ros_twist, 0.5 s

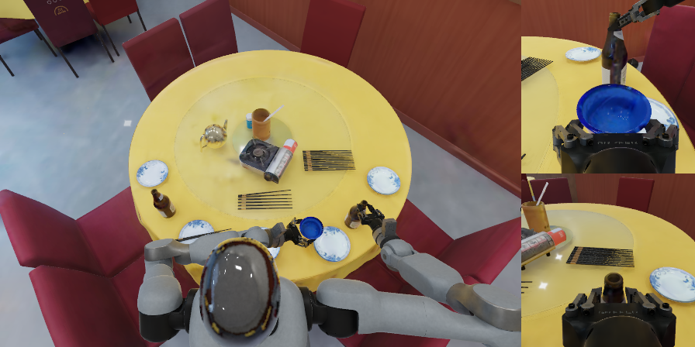R 438 -465 193, 86 8 -50, 9 -100 0, 37. L 363 -250 106, 31 -81 -49, -93 -36 0, 88. Camera -95 -38 1352, 52 0 -86, -2 -100 -1

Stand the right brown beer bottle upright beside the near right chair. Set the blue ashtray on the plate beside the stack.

right_twist: {linear: {x: 0.002, y: 0.000, z: 0.006}, angular: {x: 0.00, y: -0.02, z: 0.00}}
right_gripper: {position: 0.000}
left_twist: {linear: {x: -0.068, y: -0.188, z: -0.077}, angular: {x: 0.00, y: 0.01, z: -0.36}}
left_gripper: {position: 0.060}
